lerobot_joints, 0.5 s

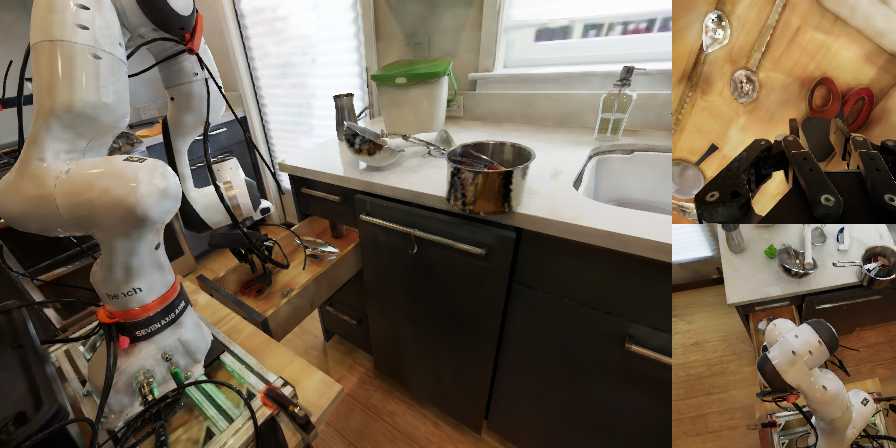R joints 34 28 -12 -154 -40 185 34, 314 172 -216, 3 -3 -100, -49 87 -4, 32. Camera -87 -569 366, 62 61 -50, 64 -76 -13
{"j1.pos": 34.2, "j2.pos": 28.4, "j3.pos": -12.5, "j4.pos": -154.5, "j5.pos": -40.3, "j6.pos": 185.4, "j7.pos": 33.8, "grip.pos": 38}

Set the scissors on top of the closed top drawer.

{"j1.pos": 30.7, "j2.pos": 32.2, "j3.pos": -9.5, "j4.pos": -154.0, "j5.pos": -38.1, "j6.pos": 187.8, "j7.pos": 36.2, "grip.pos": 38}
